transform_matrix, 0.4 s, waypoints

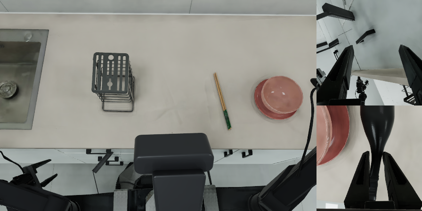R 336 -575 103, 34 3 -94, 11 -99 1, 13. L 136 435 -82, 53 -61 -59, 85 36 39, 56. Camera 28 32 939, 33 -2 -94, -3 -100 1
right matrix: 0.933 0.114 0.342 0.336 0.109 -0.993 0.033 -0.575 0.344 0.007 -0.939 0.103; gripper: 0.013
left matrix: 0.028 0.849 0.527 0.136 0.708 0.356 -0.610 0.435 -0.706 0.390 -0.591 -0.082; gripper: 0.056

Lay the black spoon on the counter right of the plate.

right matrix: 0.938 -0.063 0.341 0.342 -0.057 -0.998 -0.028 -0.622 0.342 0.007 -0.940 0.040; gripper: 0.000
left matrix: 0.023 0.854 0.519 0.136 0.708 0.353 -0.612 0.435 -0.706 0.382 -0.596 -0.081
